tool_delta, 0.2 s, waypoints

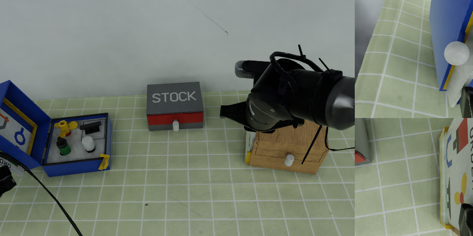R 142 460 395, 9 87 48, 98 0 -18, 4. L -357 488 308, 8 49 87, 94 -32 10, 0. Camera 581, -3 74 67, 100 4 0

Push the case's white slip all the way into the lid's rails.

R496500504500500500496 L511497517502499499500
